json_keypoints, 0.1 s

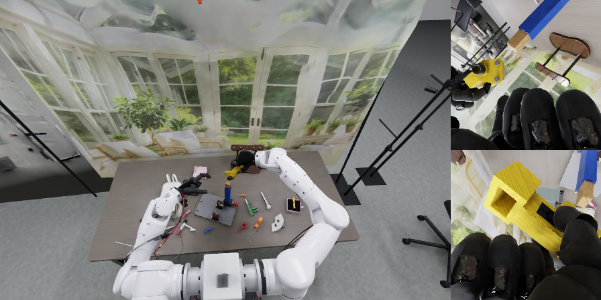R 528 -105 370, -4 24 -97, -68 -72 -15, 22, tips -16 -132 206, -5 -158 197, -10 -118 108, 4 -116 106, 15 -113 97. L 438 71 330, -20 -95 -23, 98 -19 -8, 73, tips -46 115 200, -27 198 196, -8 128 111, 4 125 96, 20 119 86. Camera -103 -8 1268, 65 -3 -76, -5 -100 -1
{"right": {"points": [532.9, -133.6, 486.2, 542.3, -89.6, 373.0, 513.4, -120.0, 366.7], "thumb": [-15.9, -132.5, 205.9], "index": [-4.8, -157.8, 197.2], "middle": [-9.7, -117.6, 108.0], "ring": [4.2, -115.5, 106.5], "little": [15.2, -112.7, 96.6]}, "left": {"points": [462.7, 185.5, 356.8, 483.8, 62.3, 326.2, 393.1, 79.9, 333.2], "thumb": [-46.4, 115.5, 199.9], "index": [-27.4, 197.5, 196.2], "middle": [-7.9, 128.4, 111.2], "ring": [4.3, 124.9, 96.3], "little": [20.3, 118.7, 86.2]}}

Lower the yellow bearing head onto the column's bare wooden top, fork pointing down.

{"right": {"points": [503.0, -101.8, 490.7, 504.2, -74.8, 373.4, 493.0, -91.2, 371.2], "thumb": [-16.1, -132.8, 205.8], "middle": [-9.7, -117.6, 108.1], "little": [15.1, -112.8, 96.4]}, "left": {"points": [462.9, 188.7, 351.6, 486.1, 64.5, 325.1, 392.7, 82.0, 332.5], "thumb": [-46.0, 115.7, 200.0], "index": [-27.0, 197.1, 196.2], "middle": [-8.0, 128.5, 111.1]}}
